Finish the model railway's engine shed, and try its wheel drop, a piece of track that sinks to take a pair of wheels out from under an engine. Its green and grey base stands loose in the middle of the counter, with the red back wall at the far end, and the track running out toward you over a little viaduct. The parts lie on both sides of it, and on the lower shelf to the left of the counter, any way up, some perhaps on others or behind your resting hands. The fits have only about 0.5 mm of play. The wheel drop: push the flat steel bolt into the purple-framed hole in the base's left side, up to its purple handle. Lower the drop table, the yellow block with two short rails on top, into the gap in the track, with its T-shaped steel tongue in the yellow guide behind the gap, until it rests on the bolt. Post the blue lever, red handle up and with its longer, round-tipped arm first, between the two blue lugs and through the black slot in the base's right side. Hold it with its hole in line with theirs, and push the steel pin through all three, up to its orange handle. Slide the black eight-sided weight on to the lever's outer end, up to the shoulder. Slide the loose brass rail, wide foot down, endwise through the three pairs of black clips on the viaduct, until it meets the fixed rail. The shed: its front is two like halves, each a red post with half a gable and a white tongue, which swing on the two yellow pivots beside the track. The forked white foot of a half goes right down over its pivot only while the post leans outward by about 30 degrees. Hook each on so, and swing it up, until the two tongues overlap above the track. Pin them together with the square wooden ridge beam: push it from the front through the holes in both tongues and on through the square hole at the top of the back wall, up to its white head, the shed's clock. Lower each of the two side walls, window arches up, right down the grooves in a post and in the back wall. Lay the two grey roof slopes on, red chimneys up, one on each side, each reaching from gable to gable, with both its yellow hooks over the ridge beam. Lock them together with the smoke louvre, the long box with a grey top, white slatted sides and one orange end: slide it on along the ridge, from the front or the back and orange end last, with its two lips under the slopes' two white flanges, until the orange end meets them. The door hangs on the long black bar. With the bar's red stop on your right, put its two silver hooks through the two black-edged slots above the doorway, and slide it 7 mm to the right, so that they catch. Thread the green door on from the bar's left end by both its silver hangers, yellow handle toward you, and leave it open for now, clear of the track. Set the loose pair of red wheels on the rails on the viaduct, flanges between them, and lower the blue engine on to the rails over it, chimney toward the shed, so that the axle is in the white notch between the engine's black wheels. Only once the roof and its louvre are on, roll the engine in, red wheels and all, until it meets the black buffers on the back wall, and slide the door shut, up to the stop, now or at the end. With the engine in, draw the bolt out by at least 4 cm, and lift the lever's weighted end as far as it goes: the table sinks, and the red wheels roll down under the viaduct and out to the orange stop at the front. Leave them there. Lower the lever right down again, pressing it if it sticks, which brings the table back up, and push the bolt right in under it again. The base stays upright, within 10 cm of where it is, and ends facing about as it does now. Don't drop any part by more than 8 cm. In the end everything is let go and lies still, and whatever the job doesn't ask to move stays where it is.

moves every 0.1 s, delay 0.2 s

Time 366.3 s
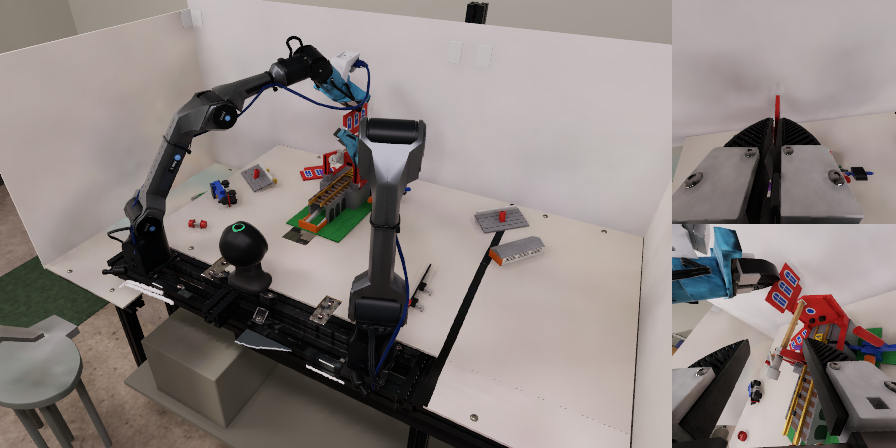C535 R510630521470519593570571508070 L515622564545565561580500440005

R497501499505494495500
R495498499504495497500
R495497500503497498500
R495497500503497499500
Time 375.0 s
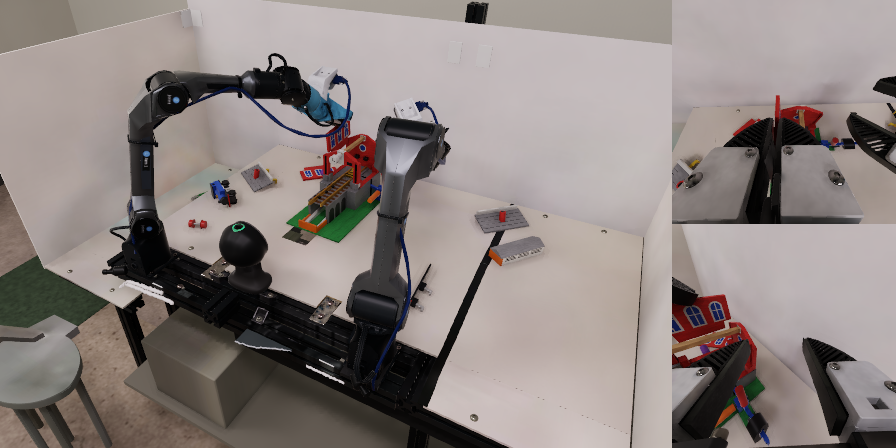C535 R541627536483524596594475523070 L502625544544561566585497447005

L502497500
L502496500
L502496500
L502496500
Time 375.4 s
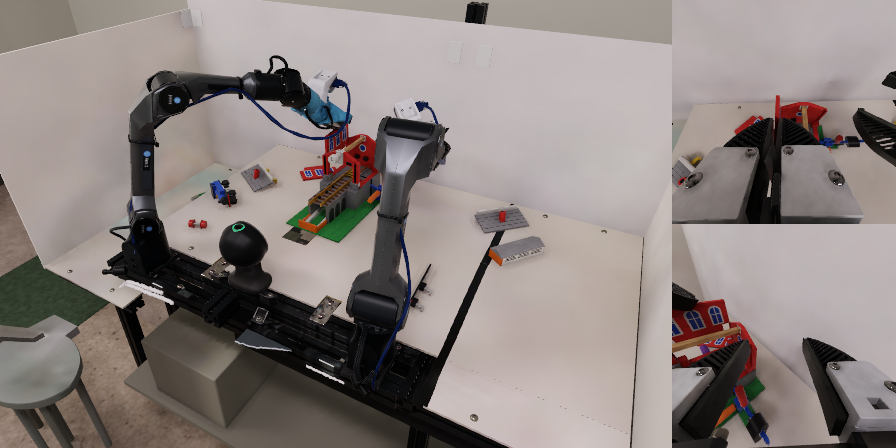C535 R541627536483524596594475523070 L501627544542562566585498447005

L502497500
L502497500
L502497500
L501497500
L501497500
L501495500
L500493500500501498496
L499492500
L498491501
L498489501501500498496
L497487501501500497496
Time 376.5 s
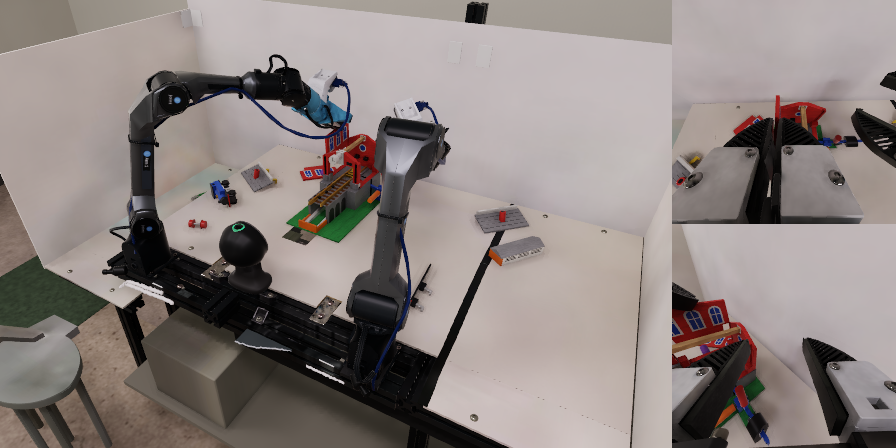C535 R541627536483524596594475523070 L502627544543563565585497447005

L498487500
L498488500
L498489500
L499490500
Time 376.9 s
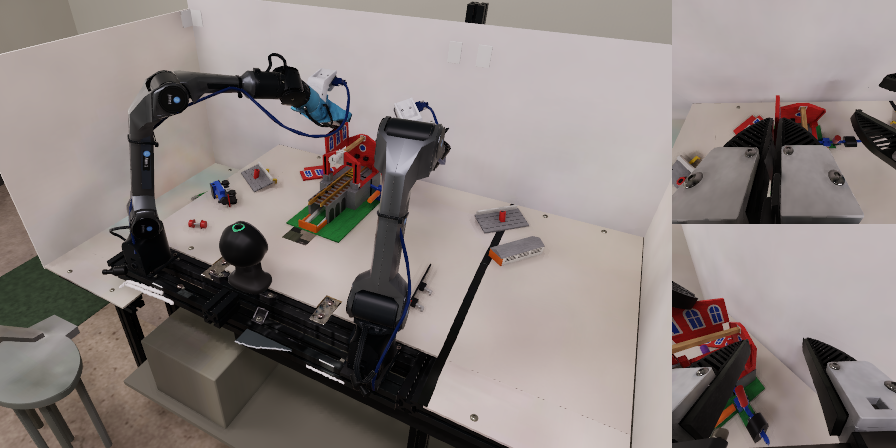C535 R541627536483524596594475523070 L501626544543563565585497447005

L499490500
L499491500
L499492500
L499495501
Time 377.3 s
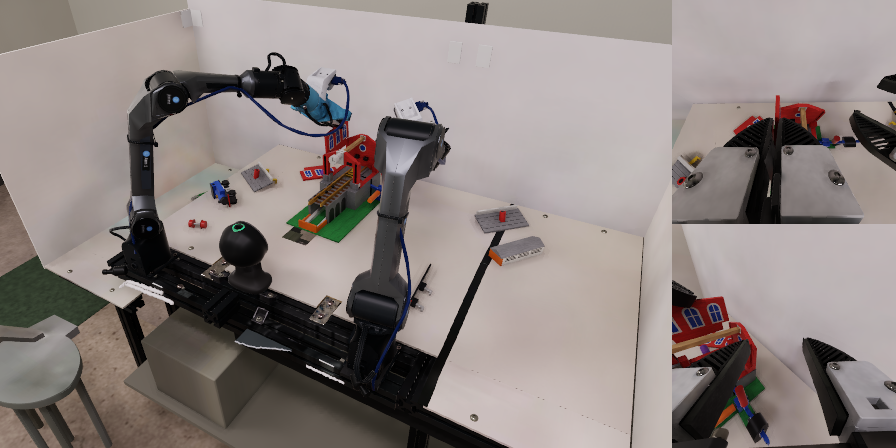C535 R541627536483524596594475523070 L501625544543562565585496447005

L500498501
hold
hold
L502501501500501501496
